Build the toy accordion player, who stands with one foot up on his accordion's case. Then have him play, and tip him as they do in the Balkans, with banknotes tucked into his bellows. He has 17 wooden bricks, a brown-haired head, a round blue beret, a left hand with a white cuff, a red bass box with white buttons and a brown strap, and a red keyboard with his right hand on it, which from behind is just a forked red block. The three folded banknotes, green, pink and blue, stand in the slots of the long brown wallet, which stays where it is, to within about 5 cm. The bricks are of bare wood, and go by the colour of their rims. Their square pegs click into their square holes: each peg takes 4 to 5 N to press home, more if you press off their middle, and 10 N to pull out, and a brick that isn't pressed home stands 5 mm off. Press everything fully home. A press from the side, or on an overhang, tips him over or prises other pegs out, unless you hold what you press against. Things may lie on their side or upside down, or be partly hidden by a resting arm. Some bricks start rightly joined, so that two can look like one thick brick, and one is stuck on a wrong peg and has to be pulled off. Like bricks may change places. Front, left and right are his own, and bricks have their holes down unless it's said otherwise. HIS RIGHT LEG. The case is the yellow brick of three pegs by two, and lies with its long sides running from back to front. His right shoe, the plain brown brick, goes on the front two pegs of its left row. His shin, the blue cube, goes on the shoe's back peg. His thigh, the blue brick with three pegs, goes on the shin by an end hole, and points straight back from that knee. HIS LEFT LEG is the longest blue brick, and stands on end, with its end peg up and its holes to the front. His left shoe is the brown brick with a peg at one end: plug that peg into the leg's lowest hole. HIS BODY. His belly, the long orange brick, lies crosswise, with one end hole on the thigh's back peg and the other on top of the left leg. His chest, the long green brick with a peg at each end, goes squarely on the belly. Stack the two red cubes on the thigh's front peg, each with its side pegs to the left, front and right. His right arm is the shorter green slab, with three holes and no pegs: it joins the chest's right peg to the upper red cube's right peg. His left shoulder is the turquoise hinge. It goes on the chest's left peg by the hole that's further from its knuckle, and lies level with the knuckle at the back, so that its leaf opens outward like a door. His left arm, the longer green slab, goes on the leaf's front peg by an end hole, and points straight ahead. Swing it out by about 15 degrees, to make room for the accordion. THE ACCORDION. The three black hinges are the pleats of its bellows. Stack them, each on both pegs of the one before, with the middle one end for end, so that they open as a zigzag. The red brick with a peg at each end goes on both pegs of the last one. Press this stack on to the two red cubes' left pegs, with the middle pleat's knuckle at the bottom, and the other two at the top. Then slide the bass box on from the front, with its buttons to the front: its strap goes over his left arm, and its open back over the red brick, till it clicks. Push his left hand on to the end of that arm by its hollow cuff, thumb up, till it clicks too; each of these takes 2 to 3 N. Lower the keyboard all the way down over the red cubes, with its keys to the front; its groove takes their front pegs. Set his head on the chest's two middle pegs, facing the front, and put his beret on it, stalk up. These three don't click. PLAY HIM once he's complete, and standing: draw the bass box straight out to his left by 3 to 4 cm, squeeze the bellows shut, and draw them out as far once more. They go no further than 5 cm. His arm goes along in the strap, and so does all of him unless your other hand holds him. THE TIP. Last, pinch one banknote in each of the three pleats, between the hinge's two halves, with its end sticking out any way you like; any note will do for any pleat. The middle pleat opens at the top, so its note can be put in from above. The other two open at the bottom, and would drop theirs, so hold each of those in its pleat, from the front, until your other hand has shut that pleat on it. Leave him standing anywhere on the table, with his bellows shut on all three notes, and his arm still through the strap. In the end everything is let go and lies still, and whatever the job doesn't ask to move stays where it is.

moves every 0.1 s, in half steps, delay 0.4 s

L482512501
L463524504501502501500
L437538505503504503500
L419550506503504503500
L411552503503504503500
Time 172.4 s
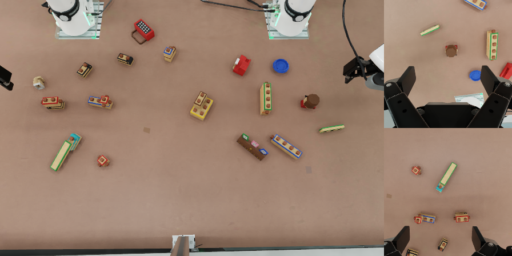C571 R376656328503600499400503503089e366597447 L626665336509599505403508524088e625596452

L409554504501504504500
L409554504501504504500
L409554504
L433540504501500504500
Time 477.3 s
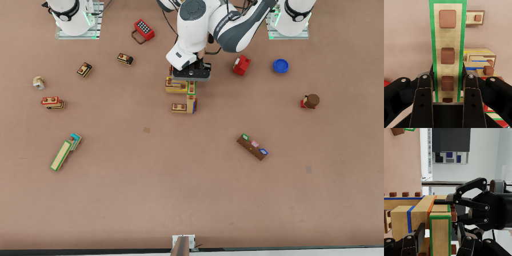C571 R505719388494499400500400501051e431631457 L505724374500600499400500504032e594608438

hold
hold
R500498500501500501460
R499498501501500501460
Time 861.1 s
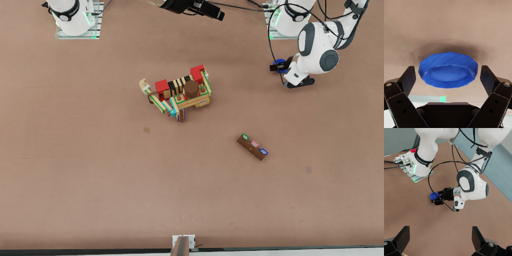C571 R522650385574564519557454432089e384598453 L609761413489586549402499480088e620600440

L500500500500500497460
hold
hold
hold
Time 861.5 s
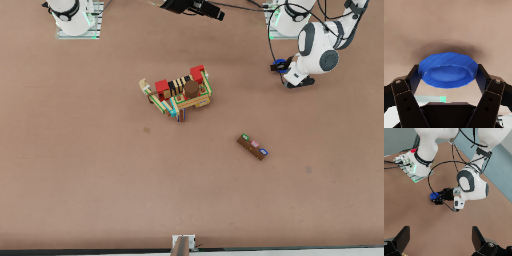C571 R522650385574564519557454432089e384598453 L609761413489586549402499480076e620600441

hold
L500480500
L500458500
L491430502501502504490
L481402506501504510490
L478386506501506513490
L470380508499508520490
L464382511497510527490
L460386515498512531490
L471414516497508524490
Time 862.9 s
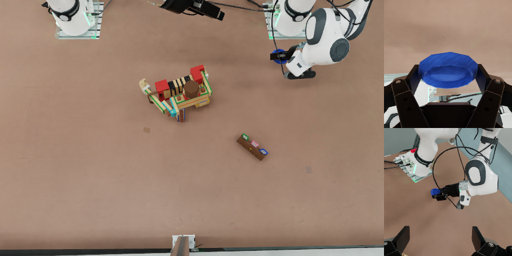C571 R522649385574564519557454432089e384598453 L600741414479583551402484486076e625595459

R545544505 L440414517492512542490
R545542499 L451426515493510536490
R550540498 L447426513491510538490
R551536497 L441424513488512543490
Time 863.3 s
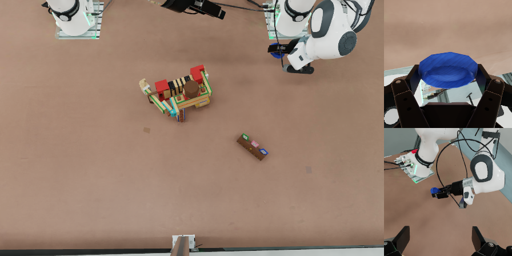C571 R523650387574564520558455432089e384598453 L594732416468580551406468491076e628594466

R543524494 L454438512491508535490
R543520494 L451434512488510538490
R541518492 L444430510485510540490
R537512491 L433422507481510547490
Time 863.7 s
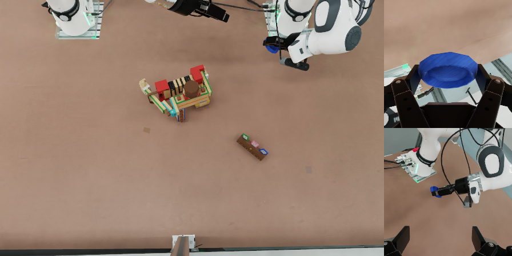C571 R527656388573566520559456432089e387599453 L584724416456575550413450497076e630594471

R533510489 L429418505479510551490
R529506487 L430416504475510553490
R526504487 L433416504475510553490
R526502487 L436416501472508552490
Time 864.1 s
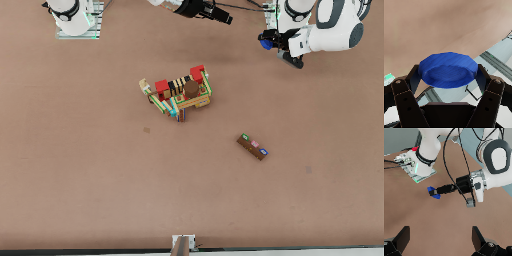C571 R529658389573566520558456432089e389600452 L576718415444568547424435505076e632595474

R525502488 L438416500471508551490
R523504490 L439414496469506549490
R519504491 L442412493468504548490
R516504491 L445410490465504548490
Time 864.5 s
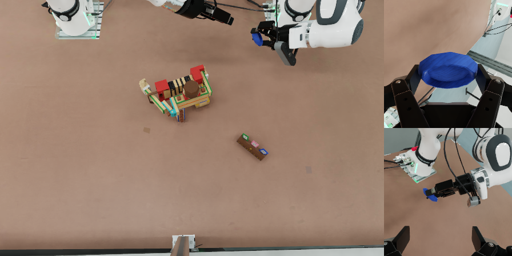C571 R530659389573565520558456431089e390600452 L564709414430558542443419517076e635595477

R516504491 L448410490465502548490
R515502492 L451410488462500548490
R515502492 L454410485461498546490e525508534
R515504492 L458412484460498545490e524508532
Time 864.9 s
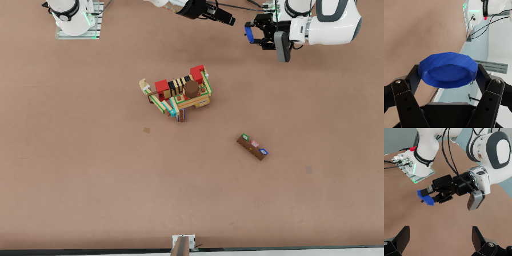C571 R531659389573565520558456431089e390600452 L554700411418546535464412531076e637595479

R515504492 L461412481460496542490
R515504492 L463414483458496540490
R515504492 L463414483458494540490
R515504492 L467416481456492540490
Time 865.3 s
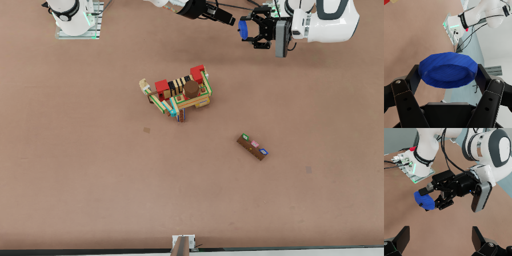C571 R531659389573565520558456431089e390601452 L546690407409532526483413547076e639596480

R513504494 L471418480456492540490
R510502493 L478420479456490537490
R506500495 L481422476456488537490
L486426475456486537490
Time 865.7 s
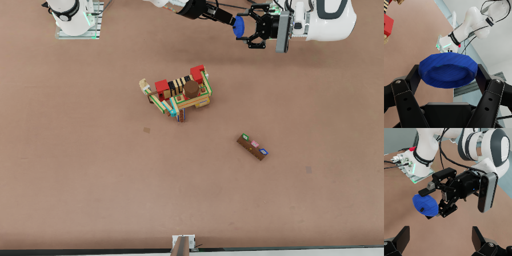C571 R532659389574565520557455432089e391601451 L540681402403519517496423563076e640596480

L488430478457488536490
R497498500 L494444487466492528490
R496498501 L495452486469492525490
R496498501 L495456483472492523490
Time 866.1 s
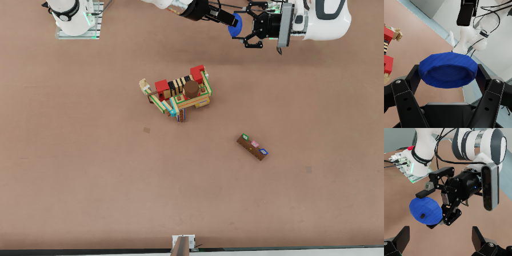C571 R533660388574564519557454432089e392601451 L536674397400506507502439579076e640596479

R497500503 L497460481472492523490
R497500503 L498466486479494519490
R497500503 L498470486479494519490
R497500503 L497472484479494519490
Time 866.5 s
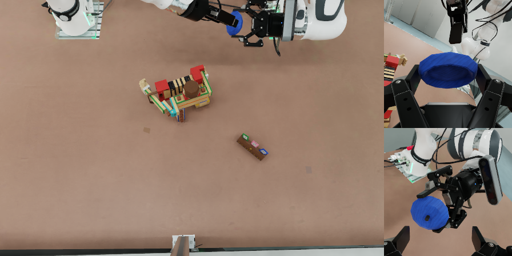C571 R533659388574564519557454432089e392601451 L535669394400496501503453588076e641596479

R497500503 L498472483476492519490
R497500503 L498472483476492519490
R496500501 L499474487482494516490
R496500501 L499476493487498512490
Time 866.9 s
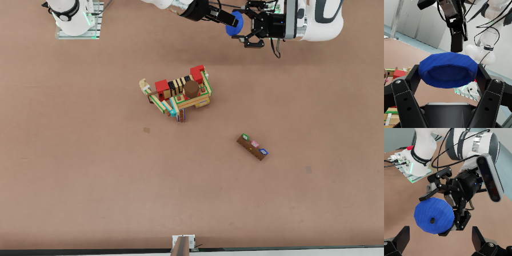C571 R533659388574564519557454432089e392601451 L534667391401489496501462592076e640596477

R496500501 L500476497492500510490
R497500503 L501474499494502508490
R497500503 L500474500495502510490
R497500503 L500474500495502510490
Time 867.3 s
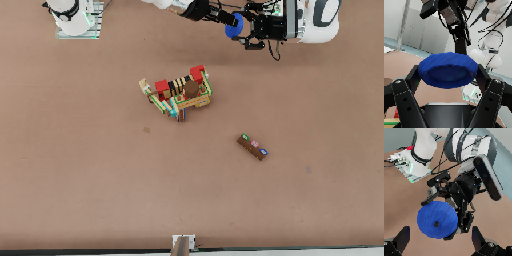C571 R533659388574564519557454432089e392601451 L534666389401484493498469595076e638595474

R497500503 L500474500495502510490
R497500503 L500476500495502507490
R497500503 L501476501495502507490
R497500503 L500480500497502506490
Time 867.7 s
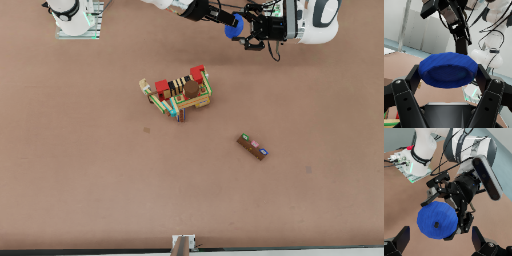C571 R533659388574564519557454432089e392601451 L534666389402484493498470595076e638595474

R497500503 L500480500497502506490
R497500503 L500480500497502506490
R497500503 L500482500497502506490
R497500503 L500482500497502506490
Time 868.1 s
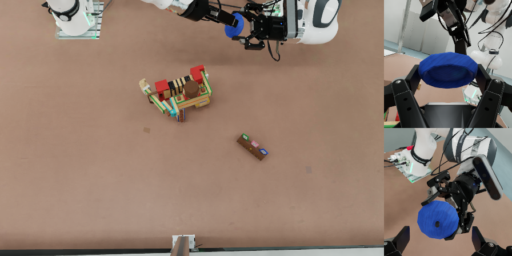C571 R533659388574564519557454432089e392601451 L534665389402482493499470595076e638595474

R497500503 L500482500497502506490
R497500503 L500482500496502504490
R497500503 L500484500
R497500503 L499486499
R497500503 L499488499
R497500503 L499488499
R497500503 L499488499
R497500503 L499488499
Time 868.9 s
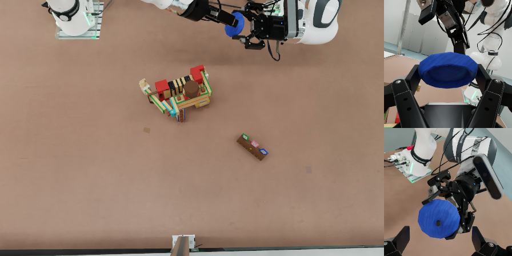C571 R533659388574564519557454432089e392601451 L534665389402482493499471596076e638595474

L499488499
L499490499
L499492499
L499496499
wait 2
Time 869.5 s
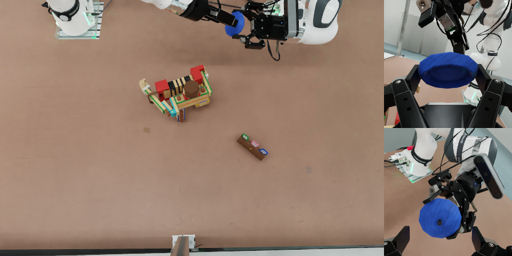C571 R533659388574564519557454432089e392601451 L534664389402481494500472596076e638595474

hold
hold
R506502500490490498500
R510506502482480495500
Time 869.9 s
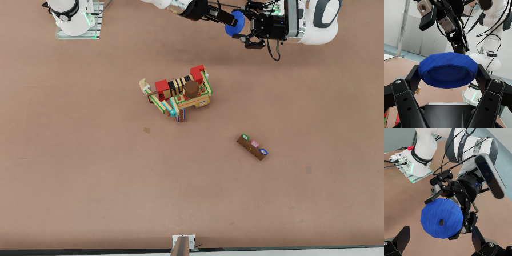C571 R533659388574564519557454432089e392601451 L534663389402480494500472596076e638595474

R514508504475474493500
R518510502471472491500
R524514500471470491500
R527518500471470491500
R531522496479478495500
R533522492487488498500
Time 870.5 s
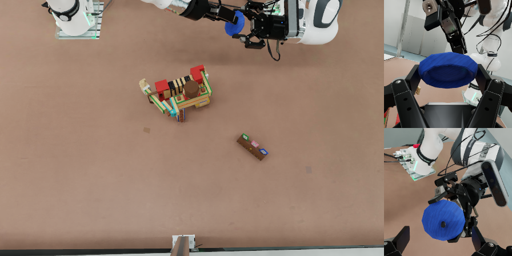C571 R533659389574564521563445444089e392601451 L534663389402480494500472596076e638595474

R534520490492494500500
R535516488494496500500
R538514485
R539512484494500497500
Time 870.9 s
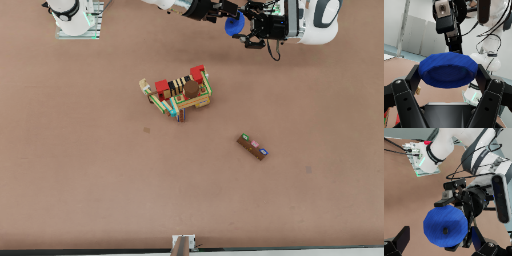C571 R534662391573564522567438460089e393602451 L534663389402480494500472596076e638595474

R538512482
R535510482
R531506480
R529502479
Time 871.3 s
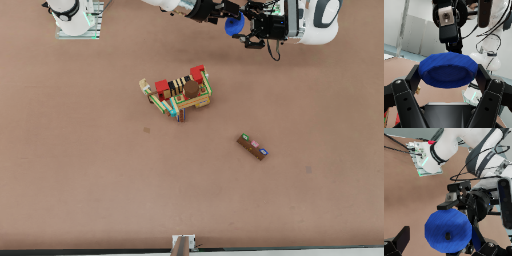C571 R536664393572565523568437463089e394602451 L534663389402481494500472596076e638595474

R528500477
R527500479
R527502479
R527502479
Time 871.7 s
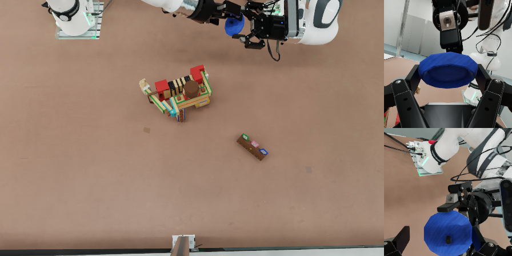C571 R537665393573565523568437463089e395603450 L534663389402481494500472596076e638595473

R527502479
R527502479
R527502479
R527502479
R524504481
R518504487
R510502491
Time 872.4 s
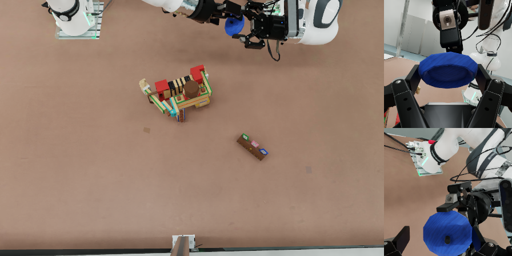C571 R537664393573565523568436463089e396603450 L534663389402481494500472596076e638595473

R503498494
R499496496
R497494497
R497496497
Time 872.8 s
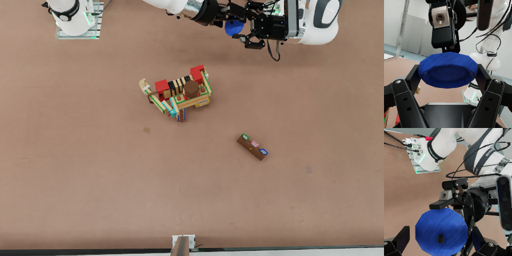C571 R540665391573565522567436464089e398604449 L534663389402481494500472596076e638595473

R499496499
R497496500500500500460
R497498500501500501460
R497498500501500501460
R496496498500500500460
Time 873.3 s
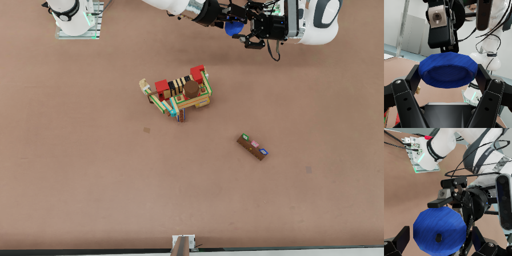C571 R541665390573564521567436464089e398604449 L534663389402481494500472596076e638595473

R496496498500500500460
R497496500500500500460
R497496500
R496496498
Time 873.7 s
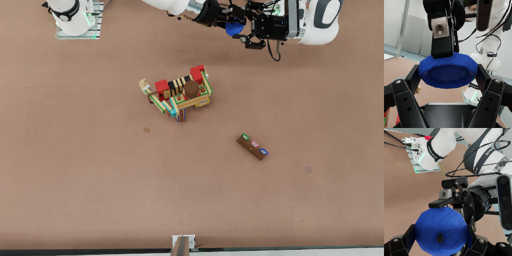C571 R541665390573564522567436464074e398604449 L534663389402480494500472596076e638595473

R496496498
R497496500
R497496500
R496496498
R497496500
R497496500
R497496500
R496496498
R496496498
R497496500
R497496500 L499500501501500501514
R497496500 L499500501501500501512
R497496500 L499500501501500501512
R497496500 L499500501500500500509
R496498501
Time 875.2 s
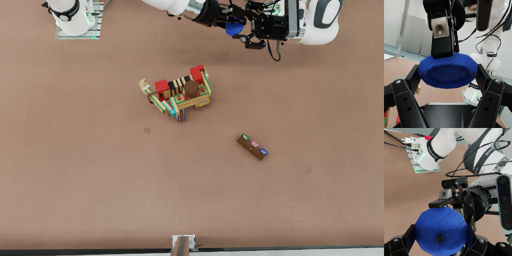C571 R541665390573564522567436464074e398604449 L534663389402480494500472596076e638595473

R496500501 L506500495
R497500503 L506500495
R496500504 L506500495
R496500504 L506500495
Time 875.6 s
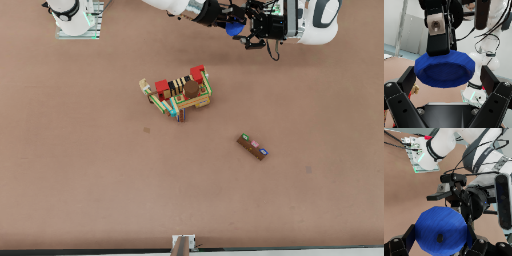C571 R541665390574564521567435464074e398604449 L533663390402481495501472596088e638595473

R496500504 L506500495
R496500504 L506500495
R487482495497494506490 L506500495
R478464485494490508490 L506500495
R462448467487482515490 L524504494
R449442452482478522490 L543508496
R451452455483482523490 L547508498
R453472454483482526490 L566514505503502497500
R456494451483482529490 L582520510505504493500
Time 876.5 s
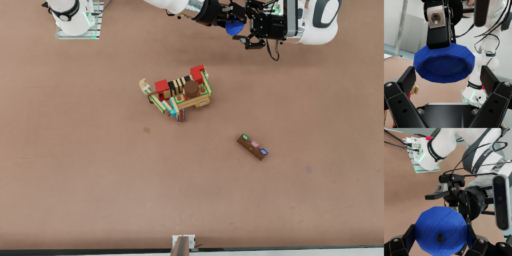C571 R539661389572566523569435469074e398604448 L534663390402481495501472596088e638595473

R463510453483484529490 L583518511505504493500
R461526439480484534490 L565520509507506481500
R454538431477482540490 L541524509510510469500
R448546425475482544490 L513526505511512458500
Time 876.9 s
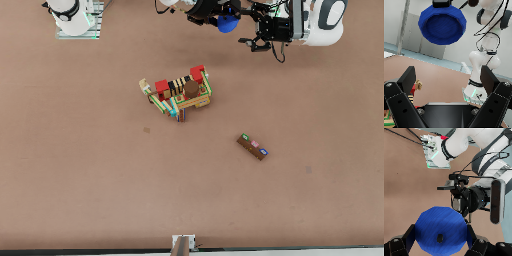C571 R531653383563574524578440483074e397605446 L541667389402483495500471596088e639595474

R446548419472480547490 L493522495508510449500
R446556419472482547490 L478522490505508446500
R447560421472484547490 L469522490501506445500
R463548439478490536490 L479512492501504459500
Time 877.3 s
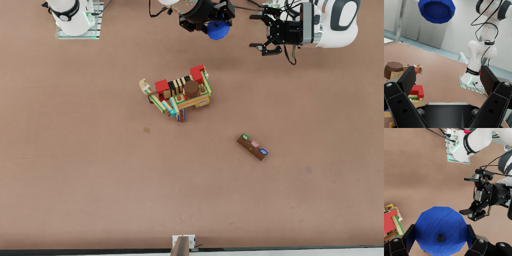C571 R523656376548585522588452495074e401608442 L549673389400496499501465594088e640596476

R466556445480492534490 L482512492496502463488
R463564447480492534490 L483516491495500464488
R459568448480492534490 L482520492493498463488
R461578454481494533490 L478518490492498461500
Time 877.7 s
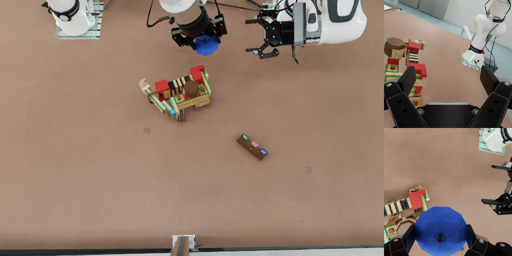C571 R515663366528595515595471508074e407614437 L544678387402522504496462592088e639596479

R465584459483496532490 L475518490491496463500
R466586463483496529490 L474516489488496463500
R472588469485496525490 L468522489484494461500
R476584473486498521490 L465526486481492461500
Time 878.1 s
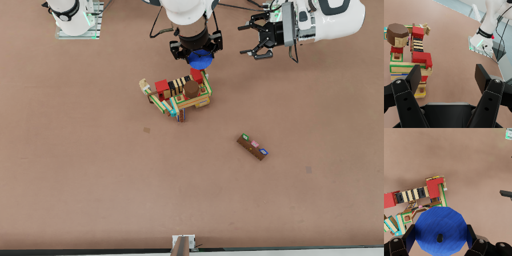C571 R511673360515598509598484512074e412619434 L541683386408539504490465593076e637596480

R478568479488498516490 L468522489482492468500
R480554483489498512490 L468522489480492472500
R481542488491498511490 L472524484479492476500
R481532491491498508490 L474524483480492478500
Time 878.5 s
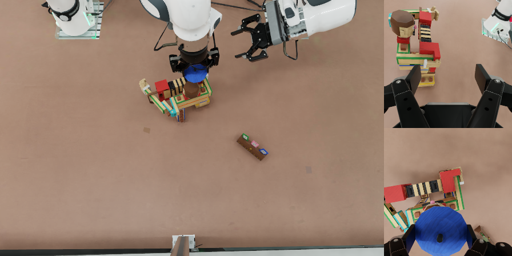C571 R508686356504600505599495514074e415623433 L537687384417556499481473594076e635595481

R482528492491498508490 L475524485483492481500
R483522494491498508490 L481518488488494487500
R485518495491498508490 L482514486488494489500
R485516495493498507490 L481510485488494492500
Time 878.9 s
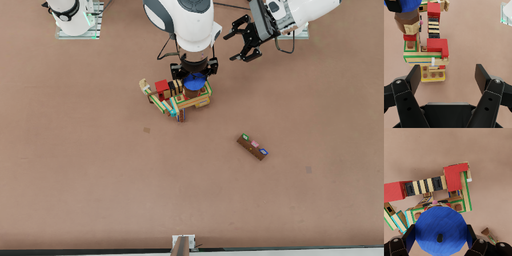C571 R507693354502600504599498514074e416624433 L533691383425565490474486596076e632595482

R485518495493498507490 L479510486486494494500
R483520494493498507490 L475510487487494495500
R485520495493498507490 L475512487487494495500
R485516495493498507490 L481508488489496497500
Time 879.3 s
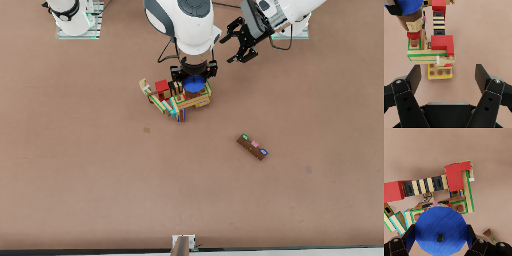C571 R507696354501600503599498514074e416624433 L532694382430569484471493596076e630595481

R486510496493498507490 L486504488490500498500
R486506496493498507490 L489500488493500498500
R486504494493498507490 L491498490494500500500
R486504494493498507490 L492496491494500500500
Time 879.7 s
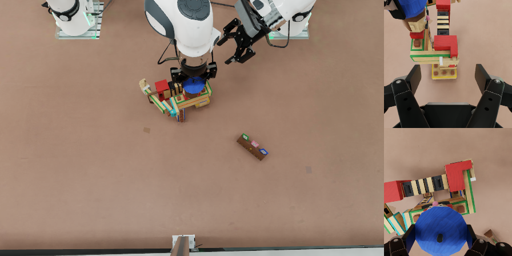C571 R507698354501600503599498514074e416624433 L529695382432570479468498595076e629595480

R486504494493498507490 L492496491494500500500
R486504494493498507490 L492496491494500500500
R486504494493498507490 L492496491494500500500
R489504497494498505490 L493498493494500500500
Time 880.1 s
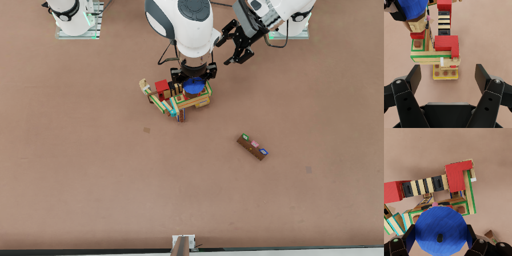C571 R507698354501600503599499514074e416624434 L529696381433571478468499595076e628595479

R492504500 L493498493494500500500
R493500501 L492498494
R494498500 L493498495
R494496500 L493498495
R496496501 L493500495
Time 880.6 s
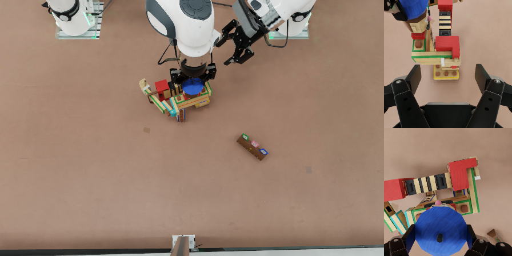C571 R506699353498600501599501515074e417624434 L529696381433570477467499595076e628595479

R496496501 L493500495
R496496501 L493500495
R496496501 L494498497
R497496503 L494498497
R497498503 L494498497
R497498503 L494500497
L497500497
L497500497
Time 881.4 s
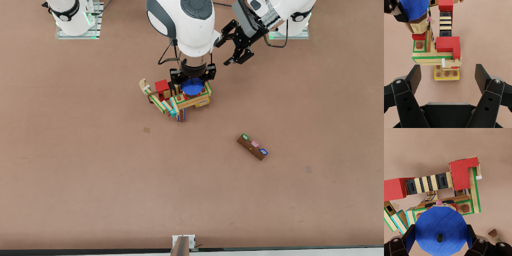C571 R505699353498600500599502515074e417624434 L529696381433570477467500595076e628595479

L497500497
L497498497
L497498497
L497498497
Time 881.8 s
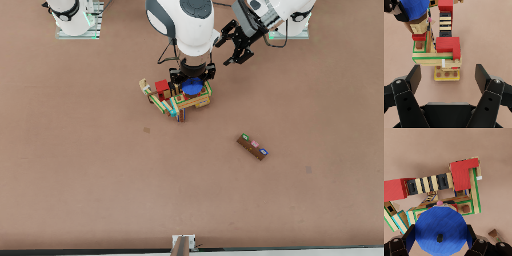C571 R505698353498600500599502515074e417623434 L529696380433570477468500595076e628595479

R500504500 L497498497
R501506499 L497498497
R501510499
R501510499
R501512499
R501512499
R501512499
R501512499
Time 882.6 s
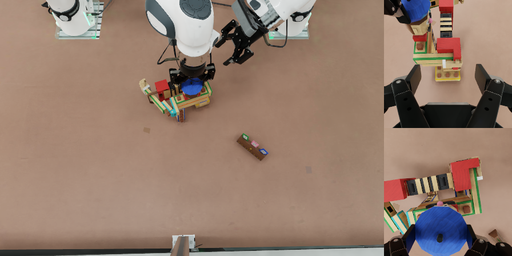C571 R505699353498600500599502515074e416623435 L528695380433570476468501595076e628595479

R503512500
R503512500
R503514500
R501514499
